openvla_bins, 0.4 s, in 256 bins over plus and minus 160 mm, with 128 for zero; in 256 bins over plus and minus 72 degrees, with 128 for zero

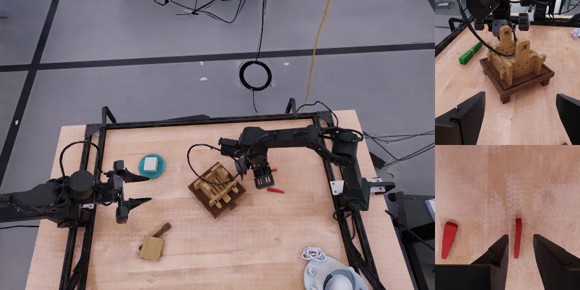R 166 87 1026, 30 38 87, -17 -88 45, 18. L -216 134 854, 91 -2 42, 22 87 -44, 59. Camera 996, -1 -44 -90

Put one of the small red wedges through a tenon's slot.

129 133 140 129 129 127 0 128 128 128 128 128 128 175
